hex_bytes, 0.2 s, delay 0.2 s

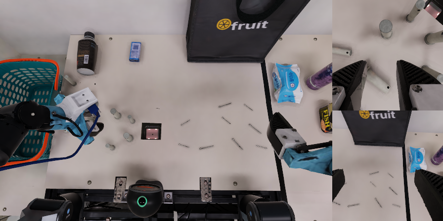R 259 359 90, -1 64 77, 100 -2 3, 96. L -234 610 154, 27 94 22, 61 1 -79, 39. Camera 691, -1 96 29, 100 1 0

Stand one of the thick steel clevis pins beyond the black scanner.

8008008008008008000008057FC80180080080097F
